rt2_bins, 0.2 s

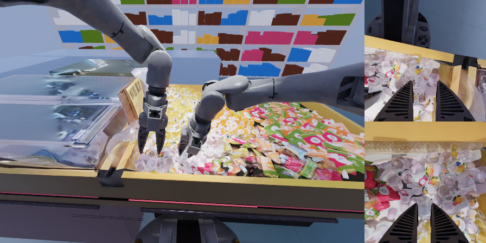R 366 12 116, 23 23 -94, 11 96 26, 31. L 311 153 191, -10 18 -98, -13 97 19, 59. Base. Camera -119 26 610, 84 0 -55, 0 -100 0

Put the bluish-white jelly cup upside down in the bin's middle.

0 130 125 128 142 140 107 195 128 128 128 128 128 128 128 128 128 128
